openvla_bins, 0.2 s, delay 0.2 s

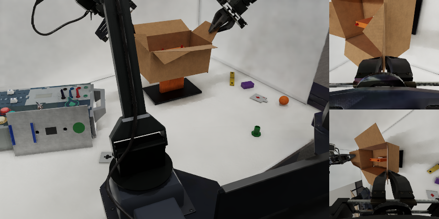R 176 -286 1047, -70 62 35, 66 38 65, 2. L -110 -251 975, 48 31 83, -69 71 14, 2. Camera 586, 0 -83 -56

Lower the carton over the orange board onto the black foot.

128 138 135 128 128 128 0 128 139 135 128 128 128 0
